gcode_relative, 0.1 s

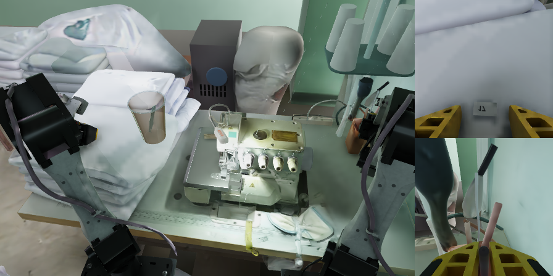R 450 -400 148, 96 -22 -15, -22 -97 1, 8. L 367 443 128, 76 -30 -58, -37 -93 1, 42. Camera -252 -19 699, 72 12 -68, 11 -99 -5

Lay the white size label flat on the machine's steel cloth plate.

T1 G91 G1 X0.0 Y0.0 Z0.0 A0.0 B0.0 C0.0 S0.4
T2 G91 G1 X-0.1 Y-0.6 Z-1.2 A0.0 B0.0 C0.0 S42.0
